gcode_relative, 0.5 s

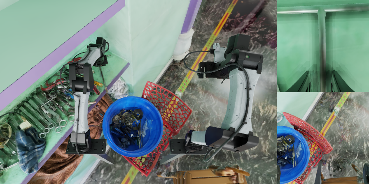R 273 -325 306, 47 0 -88, -1 -100 -1, 98. L 552 278 16, 30 25 -92, 32 -93 -15, 27. Camera -146 6 868, 49 -1 -87, 0 -100 1

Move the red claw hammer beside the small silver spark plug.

T2 G91 G1 X-5.0 Y23.3 Z32.9 A-1.2 B0.1 C3.2 S35.7
